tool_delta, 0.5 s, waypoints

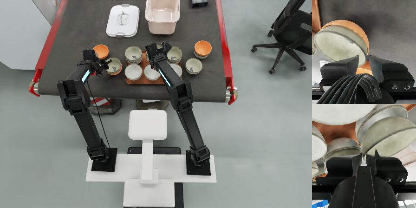R 26 835 664, 22 66 72, -75 -36 56, 8. L -346 866 597, 6 82 56, -91 28 -32, 22. Camera 937, -1 93 37, 100 1 0

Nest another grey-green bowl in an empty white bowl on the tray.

R514495514499502500515 L501502503499500499478
